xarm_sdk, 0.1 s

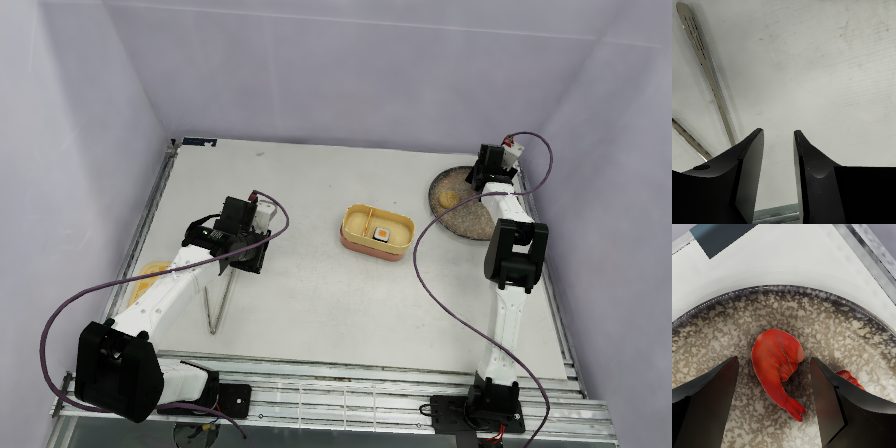R 642 -422 39, 67 -47 -57, -59 -81 -2, 57. L 291 224 121, 48 -13 -87, -26 -96 0, 25. Camera -123 32 950, 54 0 -84, 5 -100 3
right.set_servo_cartesian([641.7, -421.8, 38.7, -177.5, -55.3, -38.3])
right.set_gripper_position(592)
left.set_servo_cartesian([291.2, 223.7, 121.0, 179.8, -30.0, -15.1])
left.set_gripper_position(258)

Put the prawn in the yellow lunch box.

right.set_servo_cartesian([638.8, -419.5, 22.8, -179.1, -54.0, -37.0])
right.set_gripper_position(602)
left.set_servo_cartesian([291.3, 223.7, 121.3, 179.8, -30.1, -15.1])
left.set_gripper_position(265)
